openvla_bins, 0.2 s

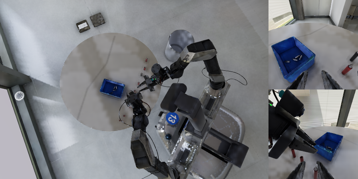R 34 -5 992, -81 44 39, -40 -90 19, 22. L -30 23 1002, -37 -50 78, 87 -48 10, 25. Camera 1508, 0 -19 -98

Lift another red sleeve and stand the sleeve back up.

129 112 118 126 120 116 57 138 131 130 134 123 116 69
